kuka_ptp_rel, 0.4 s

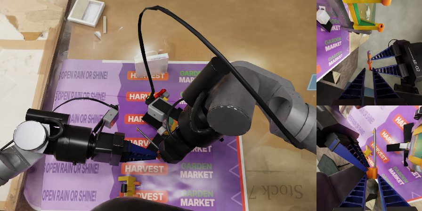R joints -79 -48 61 -109 -103 78 -73, 259 2 216, -25 40 -88, 79 -44 -42, 27. L joints -1 50 -19 -117 119 51 75, 254 31 209, 15 -97 -20, 21 -17 96, 19. Camera 153 -4 862, 34 7 -94, 21 -98 0

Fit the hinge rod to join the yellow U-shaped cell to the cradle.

R: PTP_REL {A1 0.06, A2 -0.07, A3 -0.04, A4 -0.04, A5 0.06, A6 -0.02, A7 -0.01}
R: GRIP(0.0)
L: PTP_REL {A1 -0.82, A2 -0.60, A3 -1.26, A4 -0.07, A5 -1.09, A6 -1.05, A7 -0.73}
L: GRIP(0.0)
